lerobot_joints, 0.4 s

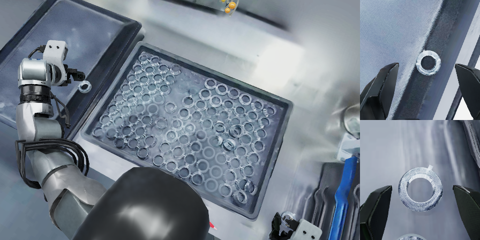R joints 16 -31 -23 -25 33 46 16, 200 -300 12, 70 -1 -71, -2 -100 -1, 61. L joints -42 77 4 47 -33 69 -30, 248 469 87, 43 19 -88, 41 -91 0, 61. Camera 102 -3 710, 28 16 -94, 50 -87 0
{"right_j1.pos": 16.5, "right_j2.pos": -31.3, "right_j3.pos": -23.1, "right_j4.pos": -24.8, "right_j5.pos": 32.7, "right_j6.pos": 45.7, "right_j7.pos": 15.7, "right_grip.pos": 75, "left_j1.pos": -42.2, "left_j2.pos": 77.4, "left_j3.pos": 3.8, "left_j4.pos": 46.6, "left_j5.pos": -33.2, "left_j6.pos": 68.8, "left_j7.pos": -30.4, "left_grip.pos": 75}

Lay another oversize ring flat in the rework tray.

{"right_j1.pos": 16.9, "right_j2.pos": -31.3, "right_j3.pos": -22.8, "right_j4.pos": -24.3, "right_j5.pos": 32.2, "right_j6.pos": 45.0, "right_j7.pos": 16.2, "right_grip.pos": 31, "left_j1.pos": -42.2, "left_j2.pos": 77.4, "left_j3.pos": 3.8, "left_j4.pos": 46.6, "left_j5.pos": -33.2, "left_j6.pos": 68.8, "left_j7.pos": -30.4, "left_grip.pos": 75}
